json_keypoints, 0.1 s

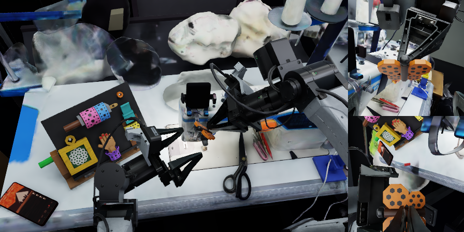R 244 -24 293, 12 75 -65, 5 -66 -75, 5. L 217 41 268, 36 -92 15, -91 -32 25, 87. Camera -95 109 820, 58 -7 -81, -13 -99 0
{"right": {"points": [229.5, -113.6, 371.3, 243.6, -15.3, 302.7, 244.9, -32.0, 283.8]}, "left": {"points": [173.4, 151.2, 251.0, 168.0, 23.6, 281.8, 265.6, 57.7, 255.0]}}

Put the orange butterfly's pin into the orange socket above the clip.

{"right": {"points": [229.5, -113.7, 371.3, 243.8, -17.2, 300.7, 244.8, -30.4, 285.7]}, "left": {"points": [175.0, 150.3, 259.5, 169.8, 23.0, 291.5, 267.9, 57.8, 267.8]}}
